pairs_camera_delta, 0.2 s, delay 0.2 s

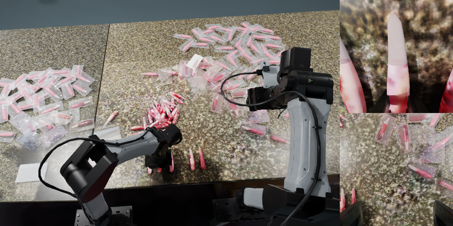R 289 -38 673, -2 8 100, 100 -8 3, 69. L -44 220 872, 1 55 83, 100 -5 2, 18. Camera 871, -3 -53 -85

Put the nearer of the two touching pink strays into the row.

R: position x=+0 y=+0 z=+0 rotation rx=+0.0 ry=+0.0 rz=-0.1 grip=+1 | L: position x=+3 y=-1 z=+1 rotation rx=+0.3 ry=+0.2 rz=+0.1 grip=-14
